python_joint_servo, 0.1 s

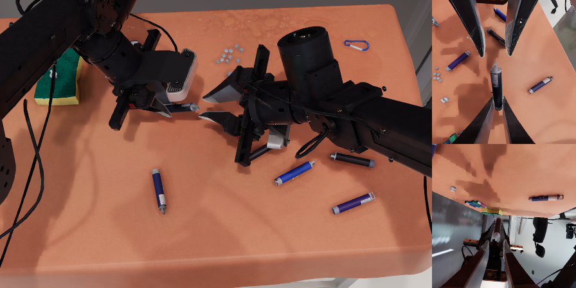R joints 27 101 57 6 -37 143, 361 -13 127, 27 80 -54, -96 24 -12, 20. L joints -21 130 111 -67 31 86, 387 54 82, -20 -48 -85, -94 34 2, 12. Camera -31 -9 850, 42 -2 -91, -4 -100 0
right.servo_j([0.476, 1.768, 0.989, 0.101, -0.637, 2.500])
right.gripper.move(0.020)
left.servo_j([-0.374, 2.278, 1.938, -1.168, 0.533, 1.506])
left.gripper.move(0.012)

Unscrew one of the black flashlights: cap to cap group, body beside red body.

right.servo_j([0.495, 1.801, 1.004, 0.127, -0.616, 2.679])
left.gripper.move(0.000)
